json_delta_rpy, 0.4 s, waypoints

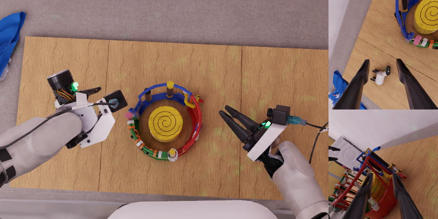R 303 -111 112, 71 71 -3, 48 -51 -72, 26. L 317 139 190, 46 -33 -82, -86 -38 -33, 37. Camera 141 26 1058, 18 0 -98, -3 -100 0

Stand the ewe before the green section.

{"right": {"position": {"x": -0.2, "y": 0.0, "z": 0.0}, "rotation": {"roll": 0.1, "pitch": 0.0, "yaw": 0.0}, "grip": 0.61}, "left": {"position": {"x": 1.6, "y": 55.6, "z": -10.7}, "rotation": {"roll": 5.4, "pitch": -5.8, "yaw": -5.7}, "grip": 0.88}}
